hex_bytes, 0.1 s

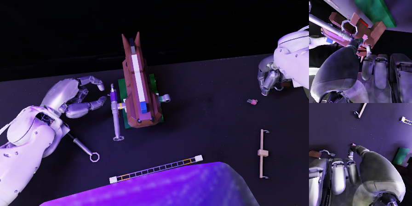R 354 734 379, 5 88 -48, -35 -43 -83, 0, tips -41 -89 187, -40 -96 192, -27 -77 97, -7 -80 92, 12 -87 82. L -150 658 338, 78 56 27, -25 -11 96, 19, tips -45 77 188, -43 109 193, -27 81 96, -7 82 90, 12 88 79. Camera 798, 0 91 42, 100 0 0

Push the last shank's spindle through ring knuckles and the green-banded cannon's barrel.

8357CE80484383F7F7FFF800800800800800800800800800800800800800800800800800800800800800C3E800800800800800800800800800800800800800800800
